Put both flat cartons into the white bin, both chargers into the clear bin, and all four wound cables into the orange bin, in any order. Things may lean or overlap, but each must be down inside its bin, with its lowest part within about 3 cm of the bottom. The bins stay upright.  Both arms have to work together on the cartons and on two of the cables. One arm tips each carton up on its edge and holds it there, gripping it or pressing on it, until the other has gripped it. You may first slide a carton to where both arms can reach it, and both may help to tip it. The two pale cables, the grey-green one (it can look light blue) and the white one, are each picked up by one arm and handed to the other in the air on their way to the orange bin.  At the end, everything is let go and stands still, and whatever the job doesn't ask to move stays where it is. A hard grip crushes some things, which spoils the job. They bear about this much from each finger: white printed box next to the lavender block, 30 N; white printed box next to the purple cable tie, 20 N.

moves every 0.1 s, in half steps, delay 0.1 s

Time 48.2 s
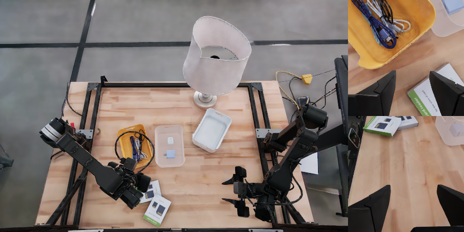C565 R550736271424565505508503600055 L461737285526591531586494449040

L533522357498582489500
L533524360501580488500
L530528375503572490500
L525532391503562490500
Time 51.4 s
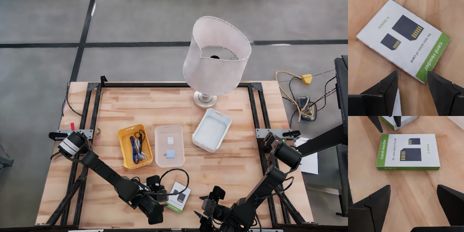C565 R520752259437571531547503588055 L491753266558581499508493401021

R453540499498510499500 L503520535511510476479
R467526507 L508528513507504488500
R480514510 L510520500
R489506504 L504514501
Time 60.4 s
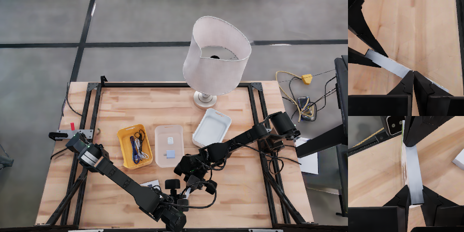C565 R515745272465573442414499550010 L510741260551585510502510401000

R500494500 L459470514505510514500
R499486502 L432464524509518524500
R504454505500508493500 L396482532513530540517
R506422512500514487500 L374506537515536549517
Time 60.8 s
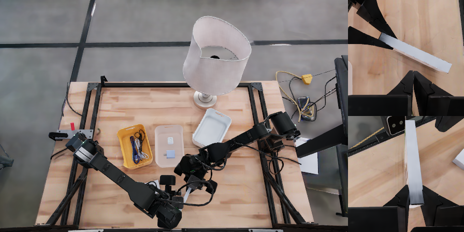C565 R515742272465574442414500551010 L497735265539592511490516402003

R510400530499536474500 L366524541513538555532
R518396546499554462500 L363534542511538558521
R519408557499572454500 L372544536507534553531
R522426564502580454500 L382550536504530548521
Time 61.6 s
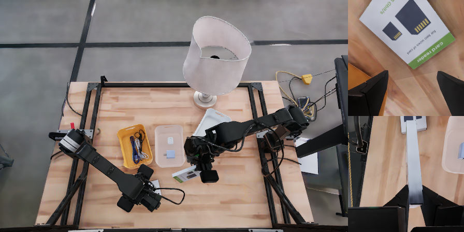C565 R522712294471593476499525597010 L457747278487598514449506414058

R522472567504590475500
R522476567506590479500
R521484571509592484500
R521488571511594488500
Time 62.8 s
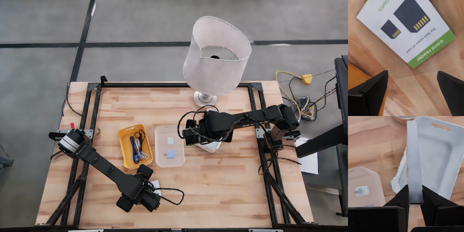C565 R534720336506590544595508470010 L457747277488598514449506414058

R509584524509526484500
R503568510504512488500
R499554502502504494500
R497550500
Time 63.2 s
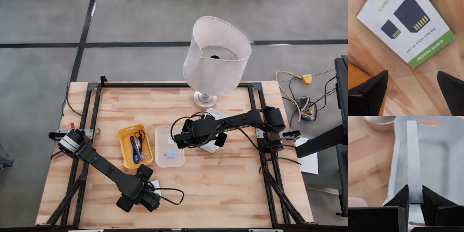C565 R535735339519586547592501460010 L457747277488598514449506414058

R497538500
R500528500
R501516498500500500517
R500506500500500500517
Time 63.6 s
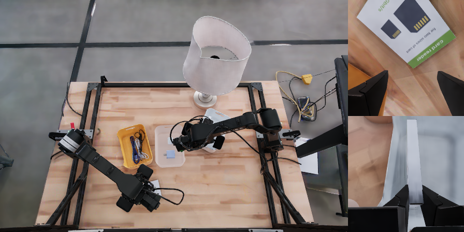C565 R535741339519586547592502461014 L457747277488598514449506414058

R500502500500500500512
hold
hold
hold
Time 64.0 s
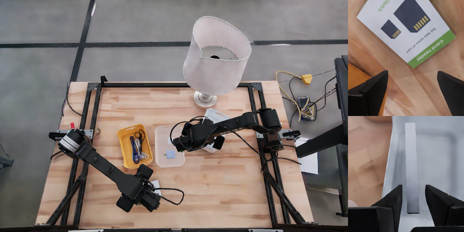C565 R535741339519586547592502460026 L457747277488598514449506414058

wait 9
L499510502
L497522500500502500500
L494540501
L492552501
L494548501
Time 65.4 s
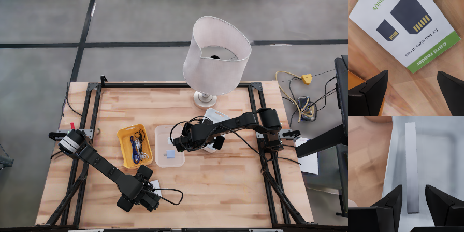C565 R535741339519586547592502460026 L456754278488598514448506415058

L497540500
L509522494498500496500
L513512490496498495500
R498496499 L526504479490492483500
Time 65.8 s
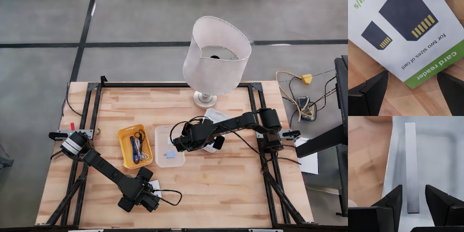C565 R535741339519586547592502460026 L457759277490599512449505414058

R500492497 L532500471483488472500
R497472490 L533498470481484463500
R495454484 L535498471480482460500
R491450458500488500506 L536498472484478465500
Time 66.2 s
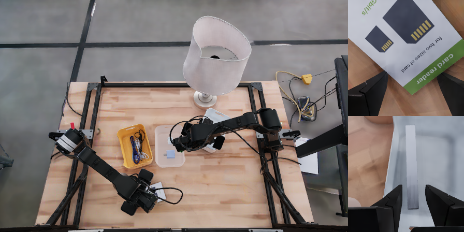C565 R534736338519586547592502460026 L463760271512599500459505409059

R489456439502476501506 L539498472487476470500
R482484401503456502519 L547496468492472481500
R479508376505442504517 L550498470496468492500
R478528363509434502518 L556496472498466499500
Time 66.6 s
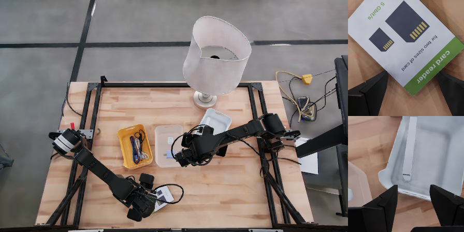C565 R531732319504585552599504486046 L473759265526596498478504403059

R477536362510434503510 L557498475499466502500
R475540363512434504505 L561496479498464499500
R474542362511434506500 L560498483500464500500
R474542362511436506500 L562498487499466502500
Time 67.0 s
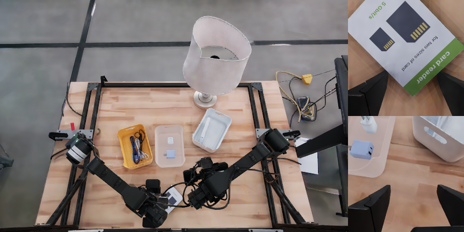C565 R527740292477581554594505533055 L485759260526596505502504400059

R473544364514438505500 L563496490499466502500
R472548368514442508500 L553498493500470500500
R471550373514442508500 L542498494500474500500
R472550398511452506500 L520490497500488497500
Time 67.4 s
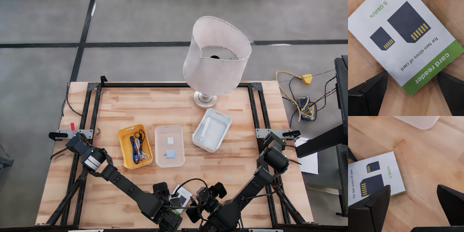C565 R522750265452575545572505569055 L496760259524597510523504403059

R469546421511462506500 L502482501
R472536461506478505500 L488472519497514478483
R474528488503490502500 L487464533495528461483
R479516504 L491482548499538444460
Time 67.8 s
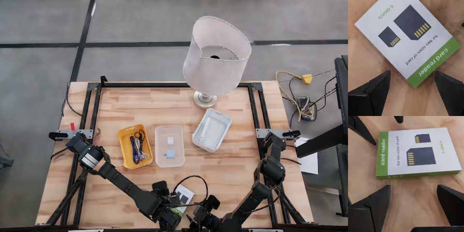C565 R516758255442572539558503581055 L495755262538593505516499401043

R486508505 L495498554501540436465
R494502501 L498520536502528451468
L504528515503516470486
L504522501501504488500
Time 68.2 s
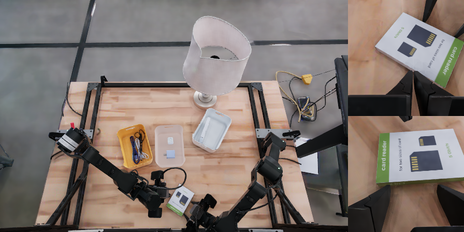C565 R514759256442572539558503581055 L495756269565576495495498400000

L503516500
L504504498
hold
hold
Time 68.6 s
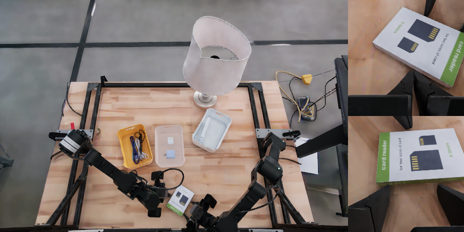C565 R514759256442572539558503581055 L495758269567574495494498400000

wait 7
L504500498
L505500496
L506502495
L505500496
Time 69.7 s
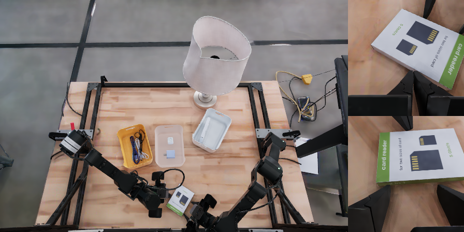C565 R514759256442572539558503581055 L496758268567574495494498400000

L506500495
L506502495
L508500496
L506500495
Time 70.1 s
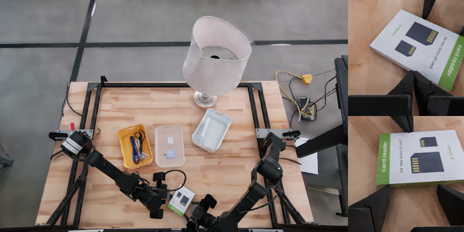C565 R515759256442572539558503581055 L498758267567574495494499400000

L505500494
L506500492
L500500500
L500500500
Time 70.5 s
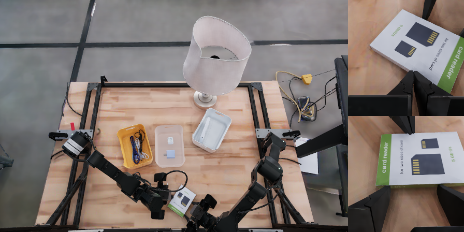C565 R515759256442572539558503581055 L499758267567574496495499400000

hold
hold
hold
L502498497
L502498497
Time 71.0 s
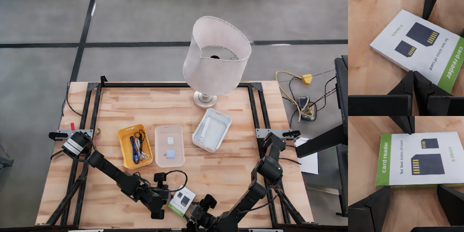C565 R515759256442572539558503581055 L499758267567574496495499400000

L503492500502500501500
L504486498502500504500
L504474495504500505500
L505464496504500505500
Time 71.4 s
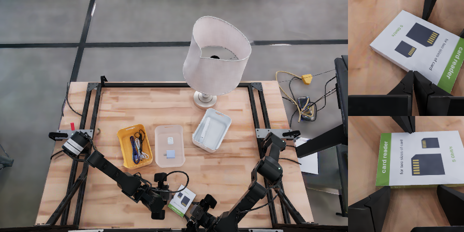C565 R515759256442572539558503581055 L499756267564576497495501400000

L508462493504500505500
L509462492504500505500
L512466491505500506500
L514466488505500506500
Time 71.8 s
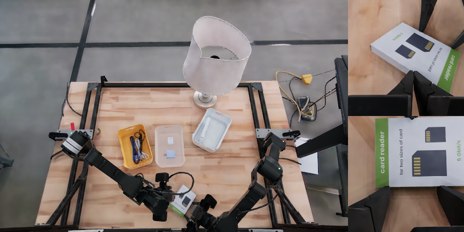C565 R515759256442572539558503581055 L501749265562579499495503400000

L515472486506500509500
L518474486506500509500
L522476484506500509500
L523480482507502508500
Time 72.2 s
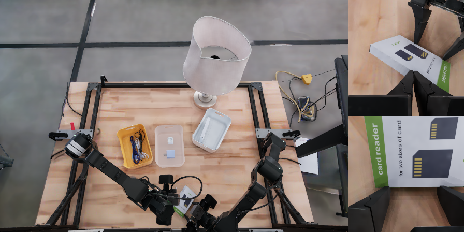C565 R515759256442572539558503581055 L505743263557582503495507400000

L523486482505500506500
L523490482504500508500
R514492505500486500496 L520496483504500508500
R527484511503472500500 L518498486505500506500
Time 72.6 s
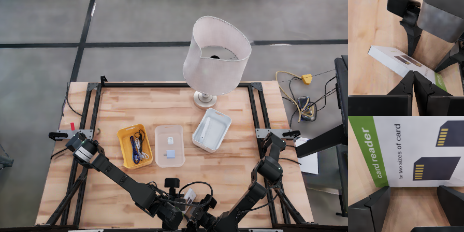C565 R515759257442572538557503582054 L510740259553584505494509401000

R545468524503442500492 L513502490504500505500
R557458533503420500494 L508500493
R549456545504406501500
R531454549503404502500
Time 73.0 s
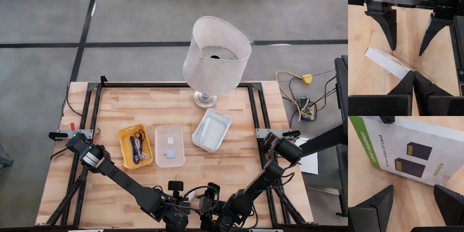C565 R525751263431572506510501600047 L512740257552585506494511401000

R513456550504404501500 L499504502
R501456546506402499500
R489458534506404499500 L497504500
R481458526504406501500
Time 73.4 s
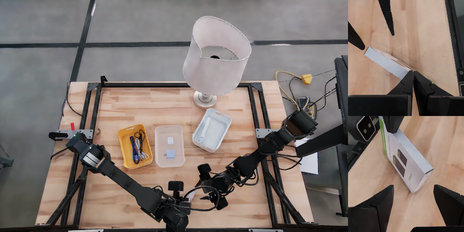C565 R525743273442573463447500585047 L512740257552585506494511401000

R483466512504426501500
R488472503502446501500
R496488495501474498500
R498496499500492500500
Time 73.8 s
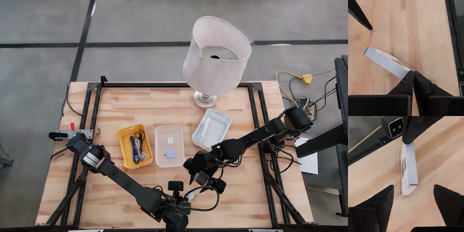C565 R522737275461573445418500557047 L512741257552586506494511401000

R502500497
hold
R502498497
R502496497
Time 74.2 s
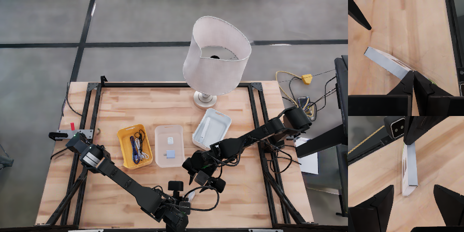C565 R522737275460573445419500558047 L512741257552586506494511401000

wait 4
R498508493500498500495
R491516488500500500495
R484528478500500500485
R479536472500500500487
R482532477500500500492
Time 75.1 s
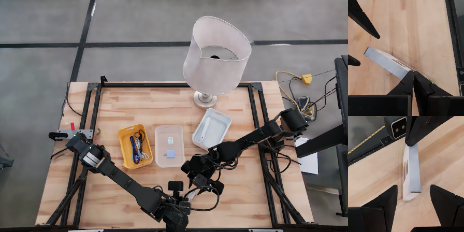C565 R519742271461573445418500557031 L512741257552586506494511401000

R489522482
R493510490500500500486
R495506496500500500486
R496502499500502500483
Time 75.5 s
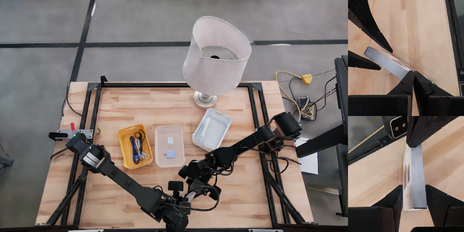C565 R518745268461573444418500557018 L512741257552586506494511401000

R498502499500500500490
R501502498500500500494
hold
hold
